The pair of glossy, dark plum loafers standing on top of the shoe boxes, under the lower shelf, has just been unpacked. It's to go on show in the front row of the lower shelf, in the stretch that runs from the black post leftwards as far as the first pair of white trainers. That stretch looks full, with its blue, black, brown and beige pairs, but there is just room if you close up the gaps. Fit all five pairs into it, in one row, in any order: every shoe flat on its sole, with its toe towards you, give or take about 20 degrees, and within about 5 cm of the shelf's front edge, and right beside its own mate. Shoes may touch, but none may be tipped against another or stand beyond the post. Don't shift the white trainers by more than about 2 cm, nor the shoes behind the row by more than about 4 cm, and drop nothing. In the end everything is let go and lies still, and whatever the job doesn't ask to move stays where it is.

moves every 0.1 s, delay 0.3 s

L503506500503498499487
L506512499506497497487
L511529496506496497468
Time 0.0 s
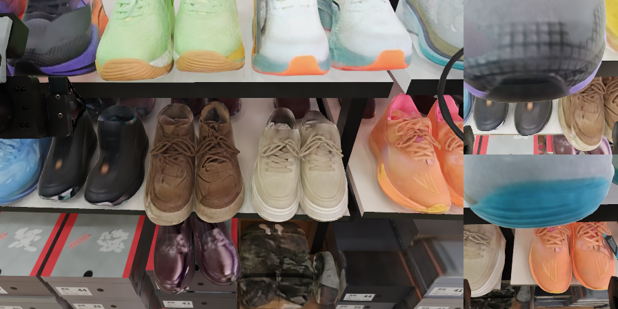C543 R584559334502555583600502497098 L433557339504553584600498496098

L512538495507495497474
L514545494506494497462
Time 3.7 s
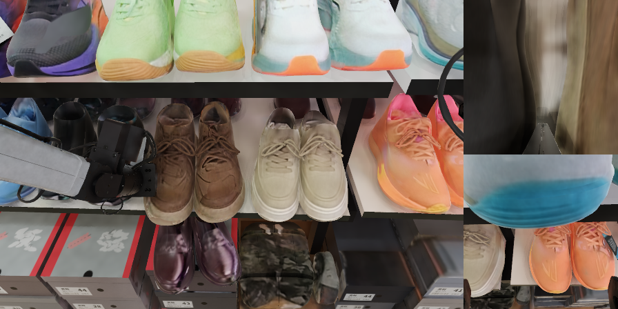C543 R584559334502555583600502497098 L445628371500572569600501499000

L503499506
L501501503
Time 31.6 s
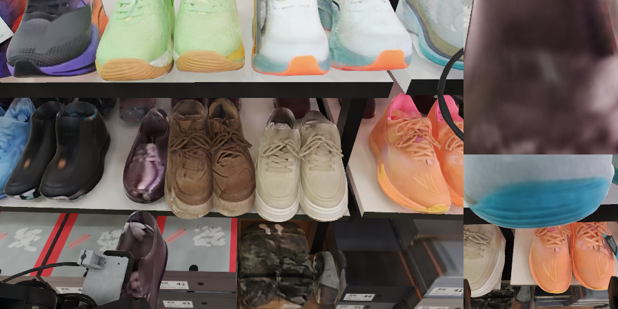C543 R584559334502555583600502497098 L449630303504579562600500493063

L473457570523507496490
L471461576525509499490
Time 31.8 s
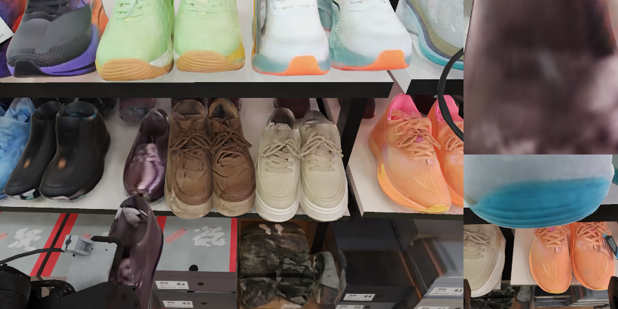C543 R584559334502555583600502497098 L448621304507577564600498491063

L472458581526508501490
L478451586528508500490
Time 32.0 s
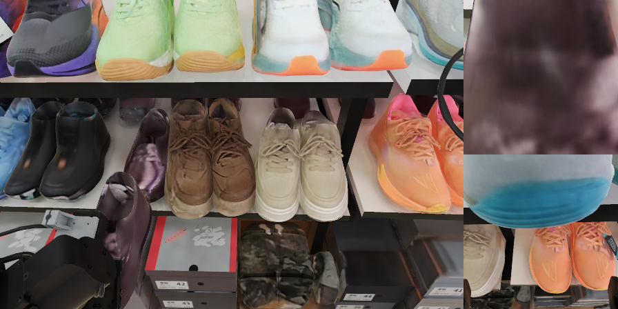C543 R584559334502555583600502497098 L442615313508572569600495495063

L493454591526508499490
L503457595525507497490
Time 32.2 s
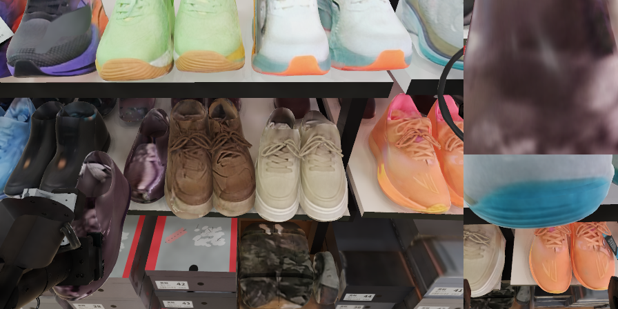C543 R584559334502555583600502497098 L429614326501569573600498501063

L511456600525507496490
L512453604526504495490
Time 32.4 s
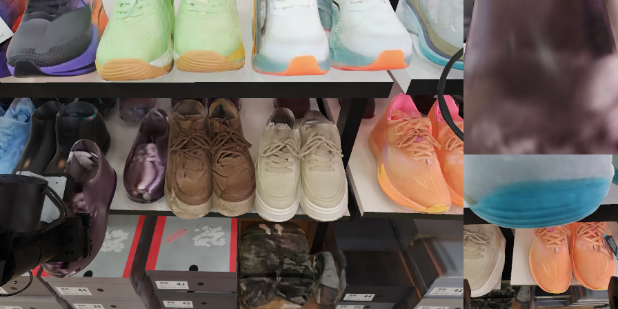C543 R584559334502555583600502497098 L424616332498569572600500502063

L510450604527502495490
L509454600525501496490
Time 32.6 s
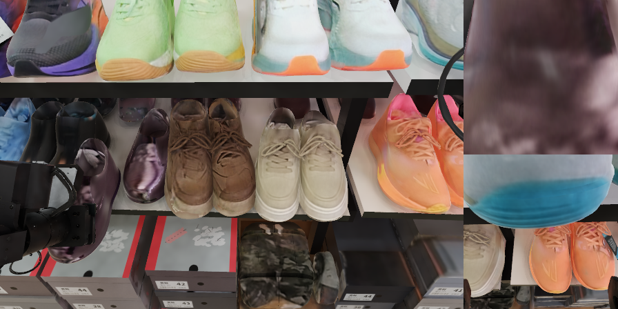C543 R584559334502555583600502497098 L424623344500574567600502498063

L508462585522501496490
L507470572518500497490
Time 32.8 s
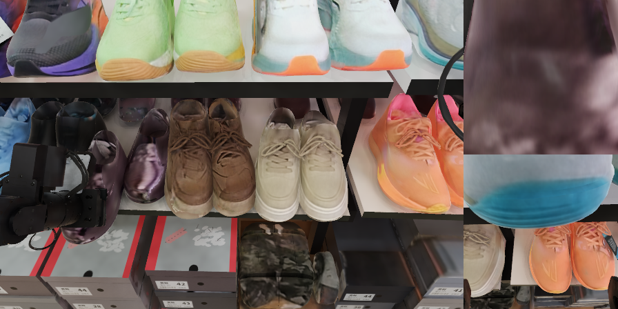C543 R584559334502555583600502497098 L425623353501573568600501497063

L505478550514500497490
L504484535510500497490
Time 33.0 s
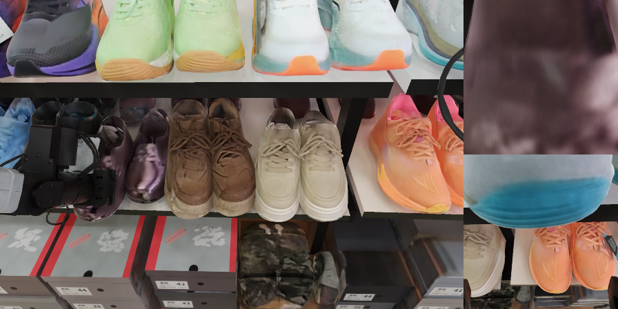C543 R584559334502555583600502497098 L426624368502571570600501496063

L502492516505499498490
L501503504499499498490
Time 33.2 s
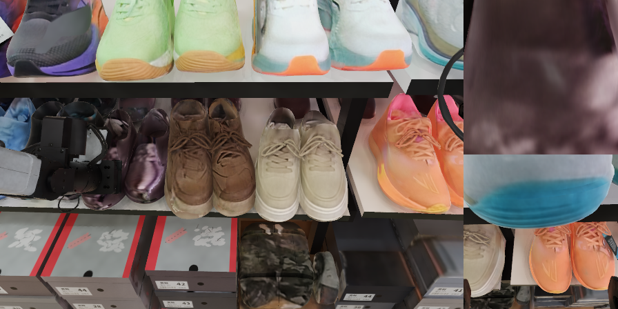C543 R584559334502555583600502497098 L426626372501571570600502496063

L501502504
L501501504
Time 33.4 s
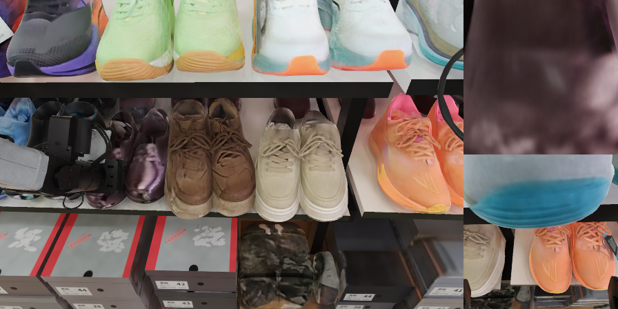C543 R584559334502555583600502497098 L426628374502573569600502496063

L501500504
L501500504
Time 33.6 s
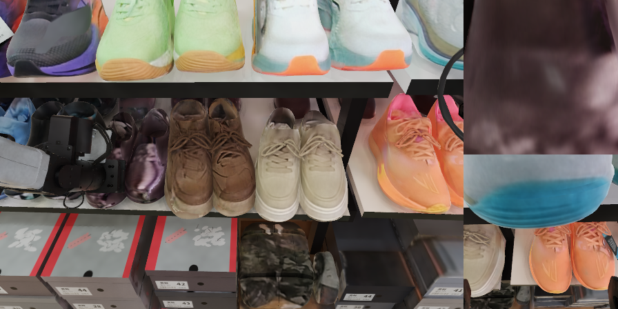C543 R584559334502555583600502497098 L426629374502573568600502496063

L501500504
L501500504
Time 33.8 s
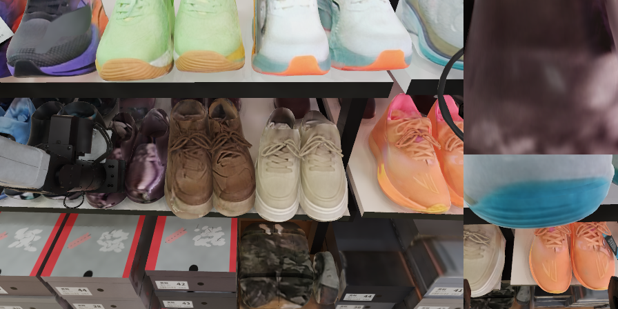C543 R584559334502555583600502497098 L426629374502573568600502496063

L501500504
L501500504
L501500504501499498518
L501500504501499498518
L501501500499499498516
L498503496498498500500
